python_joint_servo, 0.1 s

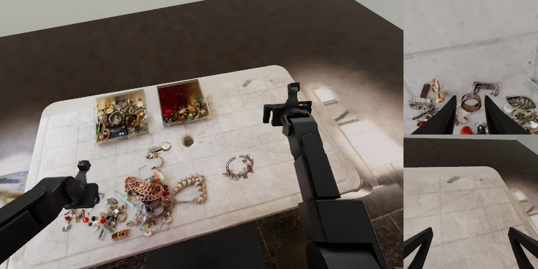R joints -6 8 0 -86 0 0 33, 616 -271 150, 86 -9 -50, -2 -99 15, 99. L joints -8 -49 -31 91 55 23 -58, 331 385 12, 0 0 -100, 4 -100 0, 36. Torso joints 20. Base. Camera 217 27 650, 50 -2 -87, -2 -100 1
right.servo_j([-0.113, 0.139, -0.007, -1.508, 0.009, 0.001, 0.582])
right.gripper.move(0.099)
left.servo_j([-0.142, -0.863, -0.548, 1.595, 0.953, 0.400, -1.008])
left.gripper.move(0.036)
torso.move(0.020)
base.move(0.000, 0.000, 0.000)

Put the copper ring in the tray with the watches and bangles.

left.servo_j([-0.141, -0.863, -0.548, 1.594, 0.953, 0.395, -1.007])
left.gripper.move(0.030)
base.move(0.000, 0.000, -0.001)
